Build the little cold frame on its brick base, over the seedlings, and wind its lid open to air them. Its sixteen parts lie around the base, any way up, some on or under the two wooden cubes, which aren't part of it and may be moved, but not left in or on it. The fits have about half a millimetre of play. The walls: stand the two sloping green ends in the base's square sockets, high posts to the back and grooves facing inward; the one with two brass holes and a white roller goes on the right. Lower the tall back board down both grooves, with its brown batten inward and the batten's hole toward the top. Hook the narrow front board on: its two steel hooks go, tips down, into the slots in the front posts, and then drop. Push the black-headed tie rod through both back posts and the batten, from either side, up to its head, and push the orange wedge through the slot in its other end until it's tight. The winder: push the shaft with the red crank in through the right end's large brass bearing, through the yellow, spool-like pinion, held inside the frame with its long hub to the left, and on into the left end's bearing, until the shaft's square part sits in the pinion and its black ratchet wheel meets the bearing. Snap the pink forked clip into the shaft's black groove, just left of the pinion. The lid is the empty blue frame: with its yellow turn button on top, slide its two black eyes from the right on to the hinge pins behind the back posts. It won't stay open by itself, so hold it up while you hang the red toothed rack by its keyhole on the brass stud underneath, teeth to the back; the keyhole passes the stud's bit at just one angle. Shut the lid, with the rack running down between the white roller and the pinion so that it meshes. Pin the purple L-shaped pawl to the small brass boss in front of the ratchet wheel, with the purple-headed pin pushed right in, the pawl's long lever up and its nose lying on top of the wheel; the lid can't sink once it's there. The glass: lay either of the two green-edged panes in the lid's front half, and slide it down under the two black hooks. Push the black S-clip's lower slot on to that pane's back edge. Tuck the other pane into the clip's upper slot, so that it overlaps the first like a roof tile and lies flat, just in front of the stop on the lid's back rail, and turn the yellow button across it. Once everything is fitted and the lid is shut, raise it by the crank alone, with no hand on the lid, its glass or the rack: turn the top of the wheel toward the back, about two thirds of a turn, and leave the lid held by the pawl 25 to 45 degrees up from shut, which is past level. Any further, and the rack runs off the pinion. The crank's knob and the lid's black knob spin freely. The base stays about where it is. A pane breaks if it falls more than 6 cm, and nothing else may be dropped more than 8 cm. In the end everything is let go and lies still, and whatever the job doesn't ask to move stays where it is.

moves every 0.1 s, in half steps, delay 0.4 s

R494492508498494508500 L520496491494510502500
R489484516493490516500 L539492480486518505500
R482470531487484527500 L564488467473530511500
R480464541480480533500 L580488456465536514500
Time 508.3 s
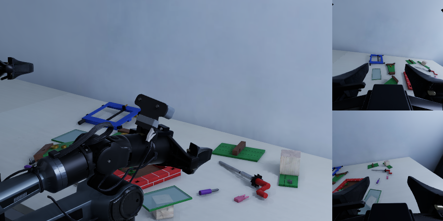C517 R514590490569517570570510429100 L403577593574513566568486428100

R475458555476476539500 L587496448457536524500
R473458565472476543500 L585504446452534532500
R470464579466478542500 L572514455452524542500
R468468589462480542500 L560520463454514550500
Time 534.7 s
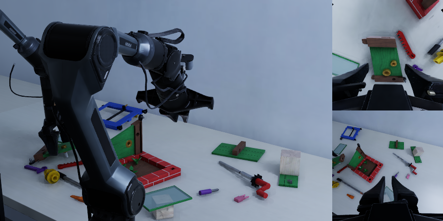C517 R510590531520572566596501471019 L426635595508599492485494401099

hold
hold
L500500500500502500460
L498500500500502502460
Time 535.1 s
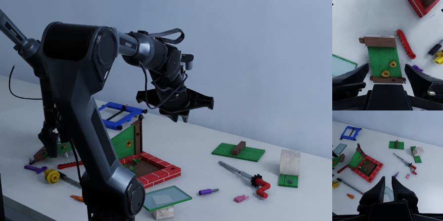C517 R510590531520572566596501471019 L425636595508599491486493401099

L498500500500502502460
L498500500500500500460
L500500500500500500460
L498500500500500502460
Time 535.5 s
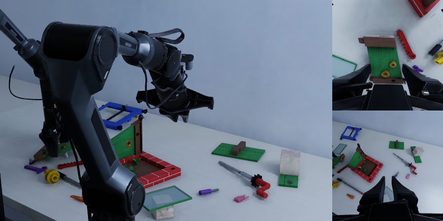C517 R510590531520572566596501471019 L425636595508599491485493401080

R489498514502498508525 L498494498
R481496525503498514525 L496488498500502502490
R459488554506494532513 L500470500
R442486575510490547500 L502456500
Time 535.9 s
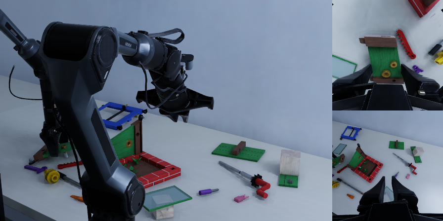C517 R510590531520572566596501471019 L425636595508599491485493401076

R423472602517484561500 L522434501502500492490
R410460620523480569500 L542422500503500484490
R414452616525480565500 L576416498505498472490
R423448604525480559500 L603414491504498466490
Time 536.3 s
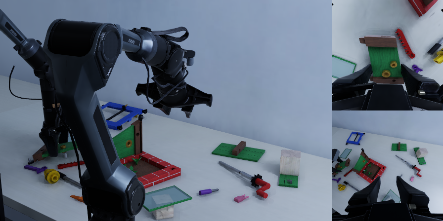C517 R508587537513571570595511471043 L425636594507599491485492401076

R440458575520484543500 L629410482504496456490
R453470554514486533500 L641406475502496452490
R469486527507490518500 L646400469500494448490
R477496511502492510500 L648392467499494446490
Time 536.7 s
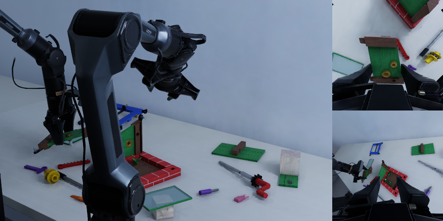C517 R499582554488562578588543480043 L429628595511599492484494402076

R482502501500494504500 L642384461497494446490
R484504499498494504500 L636380456497494446490
R484506499498494504500 L616390458494494452490
R484506497498494504500 L602396461494496456490
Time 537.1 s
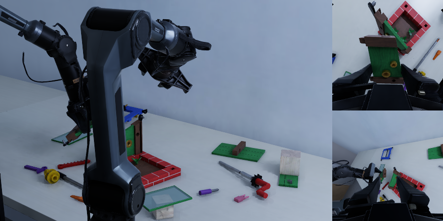C517 R493576565473549583579561489043 L452615590534594492484497401076

R486506497498494502500 L576416470496496466490
R492504498 L557434479495496474490
R496504500 L535454490497496482490
L522466497499496488490
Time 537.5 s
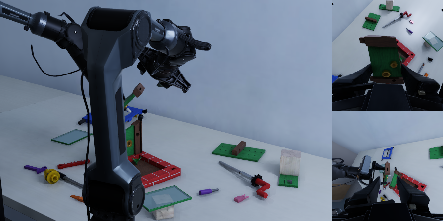C517 R492576565472549583578561490043 L472601583557582490485499401076

L516472501500496490490
L514472503500496490490
L514472503502498490490
L514472503502498490490
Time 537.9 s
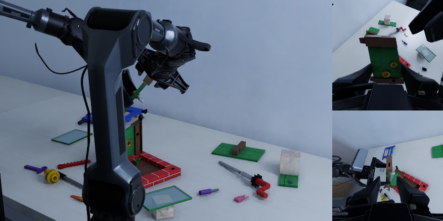C517 R491576565470549582578562491043 L479594579564576488485498401076

L512476503502498492490
L508482500
L502488500
L500492500
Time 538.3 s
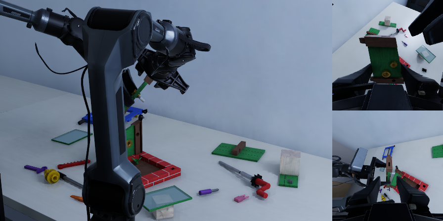C517 R491577565470549582578562491043 L480594579565575489486498401076

L500494500
L500494500
L500494500
hold
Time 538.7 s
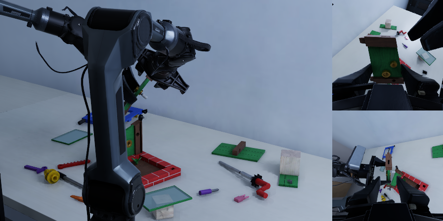C517 R491576565470549582578562491043 L481592579567574490486499401076

hold
hold
hold
hold
R496504506
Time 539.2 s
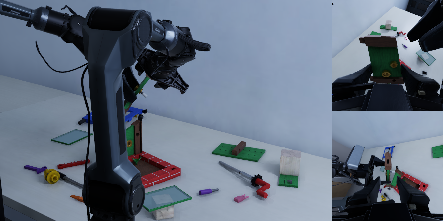C517 R491576565470549582578562491043 L481591579568573490487499401076

R493510514
R487518527
R484524539502502500500
R488522541
R494518538504504500500
R499510528504504500500
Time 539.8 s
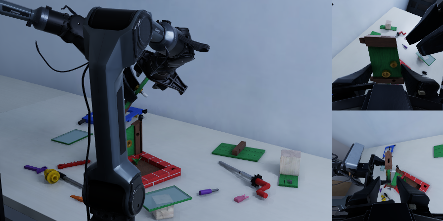C517 R489578566468550581578562493043 L481591579568573490487499401076

R503504522
R505500514
R508496508
R508496504
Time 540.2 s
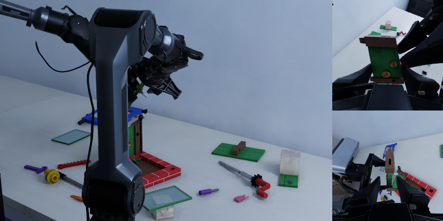C517 R486582571467549581578562494043 L481591579568573490487499401076

R508496504
R506498504
R506498504
R506498502
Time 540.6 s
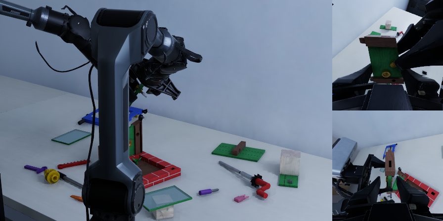C517 R486583573467549581578562494043 L481591579568573490487499401076

hold
hold
R500500500500502500460
R500500498500502500460
R500500498500500500472
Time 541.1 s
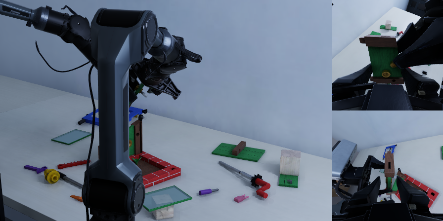C517 R486582574469548582578562493043 L481591579568573490487499401076

R498500498500500502492
R498500498500500502493
R500500498500500500493
R500500498500500500493 L498502500498500500514
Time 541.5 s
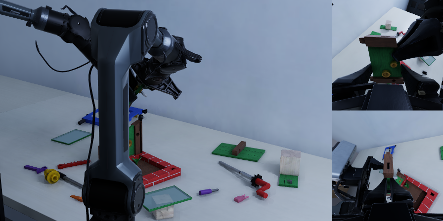C517 R487582574470548582578562493008 L481591579568573490487499401076

L498502500498500500512
L496500500500500500510
R500496500 L494500502
R500494502 L484492503
R500494502 L474484505
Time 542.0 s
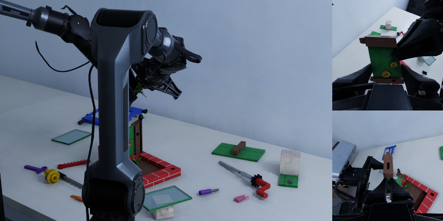C517 R487583574470549582578562492008 L481591579568573490487499401082

R500494502 L464476504
R500494502 L456476506
R508484496504500494493 L458486506498500508500
R514474491507500488493 L466496504498500508500
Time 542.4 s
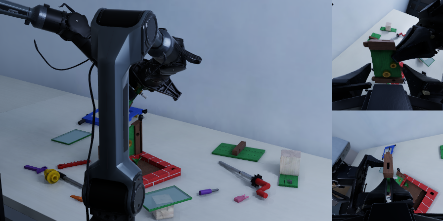C517 R487583574470549582578562492008 L481588579569572490487500401087

R531464471510496466493 L476508503498500508500
R550458454513492447493 L484514503500500506500
R569470429510484422493 L488518503500498506500
R580486412504480406493 L490520504498498506500
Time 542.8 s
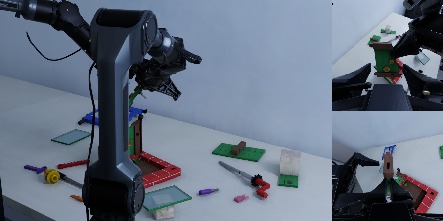C517 R487583573470549582579562493008 L476581579570571490486500401087

R579514400493474398493 L492518506498498506500
R573534395483468393493 L492518504
R563550397473462397493 L494514504
R557558399467458398493 L496512502
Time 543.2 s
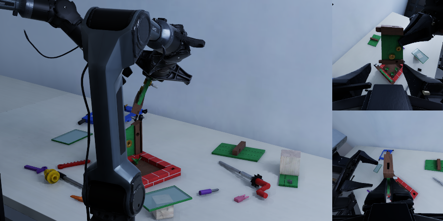C517 R494575566479550584593536502008 L475580579569571490486500401087

R544562408461452404493 L498508502
R536564414456448408493 L498506500
R528560427454444412493 L500506500
R521556437452440414493
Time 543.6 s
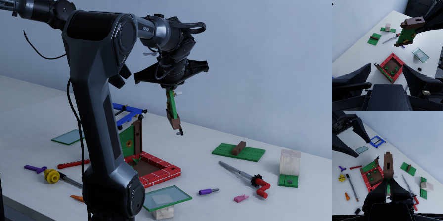C517 R504578550496564577596481520008 L474582579569572490486499401087

R514550457452436416493
R509546470452434418493
R498540492454430420493
R490538510454428422493
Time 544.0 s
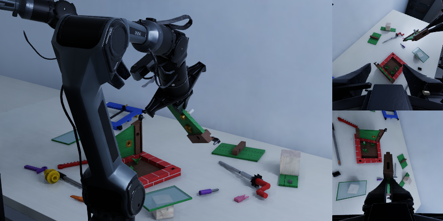C517 R508587537511578562566448554008 L473582580568573490487499401087

R470542535456426424493
R456544550458424424493
R439554561459428430493
R431562567463432434493
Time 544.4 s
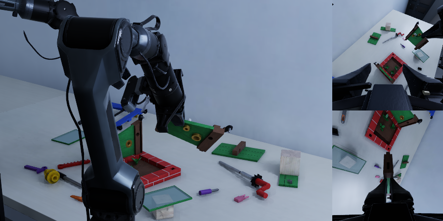C517 R507594534526583549514447583008 L473582580568573490487499401087

R437570561469444446493
R445572553474456457493
R468562537481474469493
R485554523487486479493
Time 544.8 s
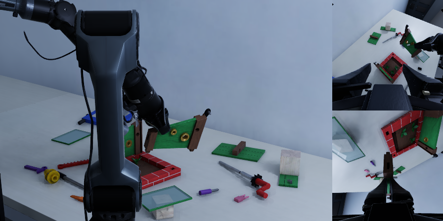C517 R499601540537582544465469588008 L473582580568573490487499401087

R499534512495494488493
R506522506498498492493
R506510504500498494493
R504508502498498494493
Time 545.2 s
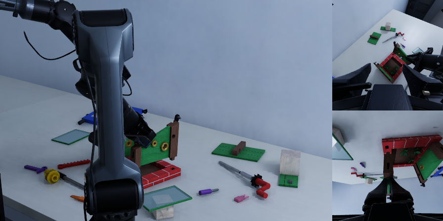C517 R487613548543580542436494576008 L473583580568573490487499401087

R504508500498498494493
R504508500
R506506500
R506506500
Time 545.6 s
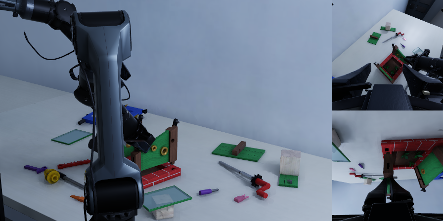C517 R486617550545579542435498576008 L473583580568573490487499401087

R506504498
R504504498
R502502496
R502502496
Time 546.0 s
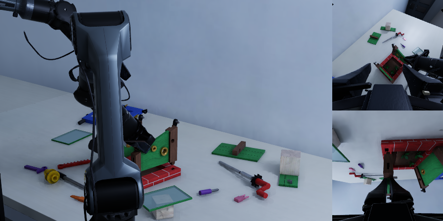C517 R486618550546579542435498576008 L473583580568573490487499401087

hold
hold
hold
hold
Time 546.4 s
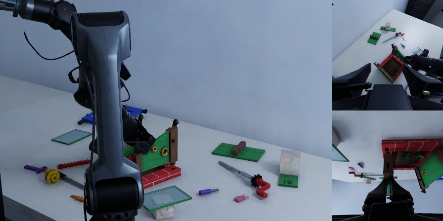C517 R487618550546578542434499575008 L473583580568573490487499401087

R500502498
R500506498500498502493
R500510498
R498510500
R494508504
R494506506
R494504506
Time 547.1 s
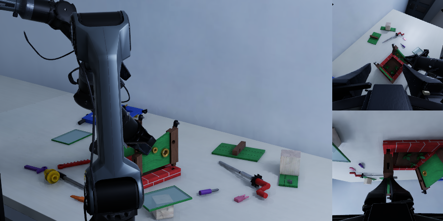C517 R487619549547578541434500575008 L473583580568573490487499401087

R494502504
R494502504
R496502504
hold
